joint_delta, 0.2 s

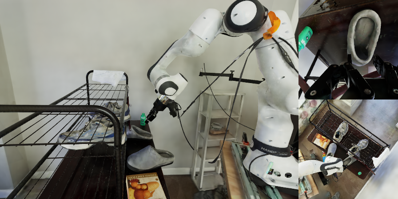R joints 5 21 -9 -125 123 178 -138, 581 -107 142, 56 -3 -83, -19 97 -17, 48. Camera 288 682 510, 33 -90 -27, -93 -36 5

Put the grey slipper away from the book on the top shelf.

R500564486552512493500499
